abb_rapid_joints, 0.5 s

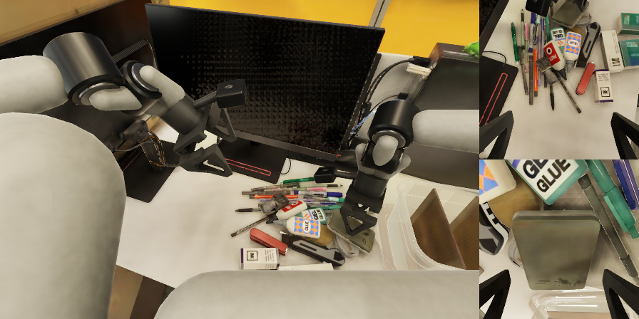R joints -59 59 -74 -117 44 75 -31, 340 -207 52, -24 2 -97, 80 -56 -21, 80. L joints -31 86 -21 -149 43 32 -56, 376 80 228, -4 -64 -77, -100 6 0, 89. Torso joints 560. Base. Camera 61 60 538, 69 0 -72, 0 -100 0
T_ROB_R: MoveAbsJ [-59.1,59.0,-74.1,-117.0,43.6,75.4,-31.1], vmax, fine, tool0;
T_ROB_R: g_MoveTo 80.0;
T_ROB_L: MoveAbsJ [-30.6,85.9,-21.1,-149.0,42.7,31.6,-56.1], vmax, fine, tool0;
T_ROB_L: g_MoveTo 89.3;
Set_torso [560.0];
Set_base [0.0,0.0,0.0];

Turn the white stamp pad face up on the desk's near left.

T_ROB_R: MoveAbsJ [-59.7,58.2,-77.7,-114.3,44.9,72.1,-29.6], vmax, fine, tool0;
T_ROB_R: g_MoveTo 79.8;
Set_base [-0.1,0.0,0.0];
